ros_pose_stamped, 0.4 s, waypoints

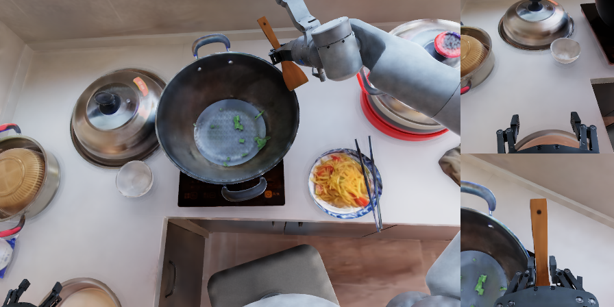R 593 -236 240, 67 11 -73, 17 -99 0, 20. L 259 425 208, 76 -31 -57, -37 -93 1, 70. Camera 146 -56 874, 36 1 -93, -31 -94 -13
right_pose: {position: {x: 0.5926, y: -0.2362, z: 0.2400}, orientation: {x: -0.928, y: -0.079, z: -0.364, w: 0.030}}
right_gripper: {position: 0.0205}
left_pose: {position: {x: 0.2586, y: 0.4254, z: 0.2085}, orientation: {x: 0.871, y: -0.165, z: 0.453, w: 0.091}}
left_gripper: {position: 0.0704}

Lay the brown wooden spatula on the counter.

right_pose: {position: {x: 0.5790, y: -0.3150, z: 0.2097}, orientation: {x: -0.941, y: 0.086, z: -0.326, w: -0.023}}
right_gripper: {position: 0.0000}
